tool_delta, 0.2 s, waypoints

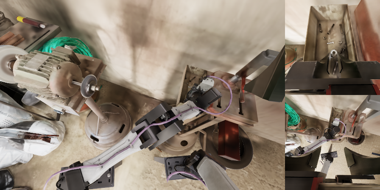R 287 197 127, 8 71 70, 99 1 -12, 87. L 340 604 345, 30 44 84, 94 2 -35, 24. Camera 1552, 3 88 47, 100 -4 0

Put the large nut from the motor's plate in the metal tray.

R500500500500500500500 L499494518500502499482
